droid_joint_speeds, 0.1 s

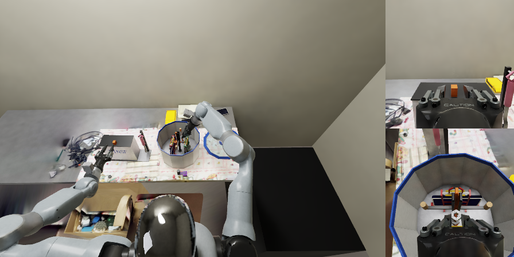R joints -134 -79 81 41 74 -20 -65, 684 -15 195, 8 46 -89, 98 -18 0, 21. L joints 89 17 -25 -104 -101 -28 -9, 603 439 240, 98 -9 -20, -9 -100 0, 39. Camera -51 -62 1164, 64 -2 -77, -5 -100 -2

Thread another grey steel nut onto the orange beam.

[-0.05, 0.01, 0.00, 0.01, 0.00, 0.02, 0.06, 1.00, 0.00, 0.00, 0.00, 0.00, 0.00, 0.00, 0.00, 0.60]
